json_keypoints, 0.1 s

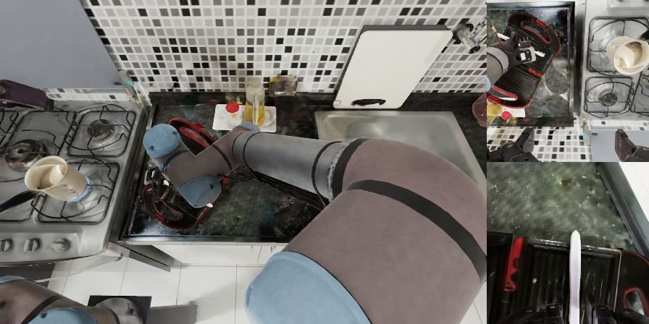R 369 177 200, -1 0 -100, -89 46 0, 28. L 370 386 614, 48 -2 -88, 3 100 0, 88. Camera 74 -4 948, 48 1 -87, 1 -100 -1
{"right": {"points": [369.7, 177.4, 319.8, 390.6, 166.4, 199.7, 347.6, 188.5, 199.9]}, "left": {"points": [312.1, 387.7, 719.6, 371.5, 439.5, 614.4, 367.9, 332.0, 614.4]}}

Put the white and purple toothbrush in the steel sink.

{"right": {"points": [369.4, 177.7, 319.8, 385.4, 169.2, 199.7, 352.0, 186.3, 199.9]}}
